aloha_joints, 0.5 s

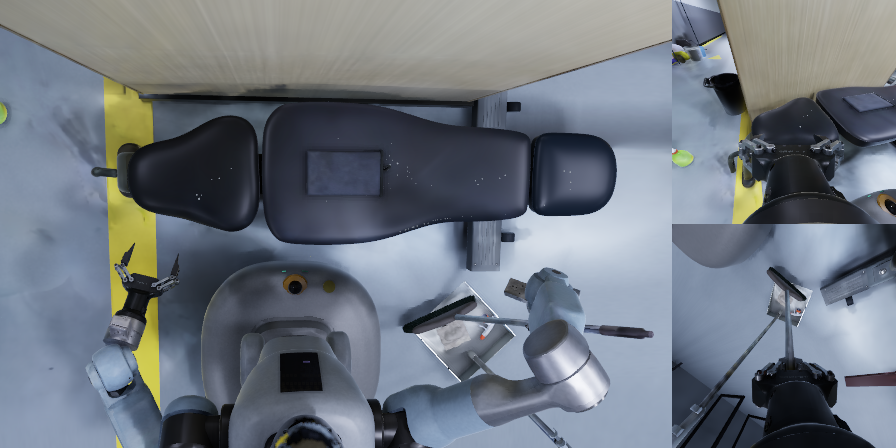R joints -97 -56 -13 110 55 -13 -34, 89 -622 128, -50 -32 -81, 81 -50 -30, 19. L joints 108 -79 -73 -136 -16 34 42, 296 334 122, 78 -21 -59, -25 -97 1, 104. Camera 511 45 1506, -11 -10 -99, 1 -99 10
[1.891, -1.382, -1.275, -2.370, -0.277, 0.593, 0.732, 1.00, -1.699, -0.981, -0.218, 1.913, 0.955, -0.229, -0.589, 0.18]

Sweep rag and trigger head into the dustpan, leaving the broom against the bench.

[1.891, -1.382, -1.275, -2.370, -0.277, 0.593, 0.732, 1.00, -2.002, -1.000, 0.170, 1.480, 1.179, -0.395, -1.013, 0.00]
